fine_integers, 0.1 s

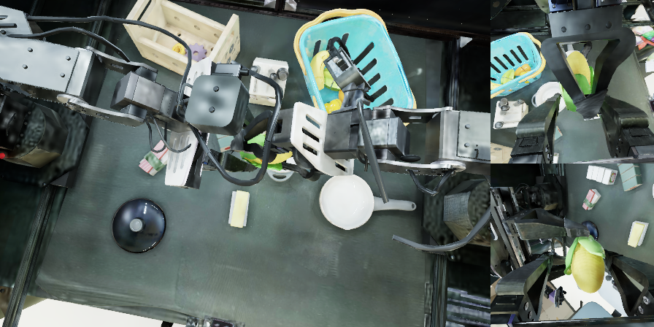R -10 -6 290, -1 77 -64, 1 -64 -77, 68. L -4 1 282, -1 -77 -64, -100 1 0, 42. Camera -107 -10 699, 19 4 -98, 17 -98 0
-964,-614,28994,-22599,-159,114,6760,-399,60,28164,16894,-17011,7950,4232

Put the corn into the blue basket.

-417,-995,28249,-22782,-36,64,6250,-389,65,28157,16893,-17020,7955,3944
